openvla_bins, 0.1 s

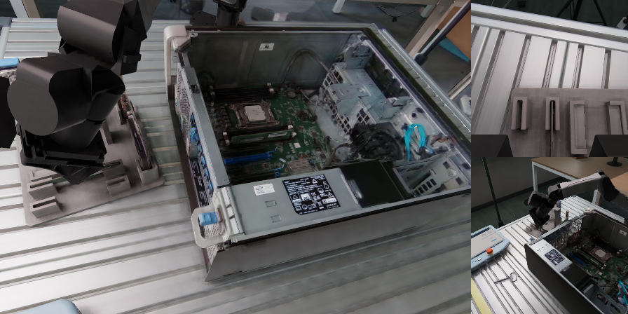R -260 27 469, -65 62 43, -45 -77 45, 22. Camera 476, 18 -57 -80

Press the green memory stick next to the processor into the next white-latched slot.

128 128 128 128 128 128 76
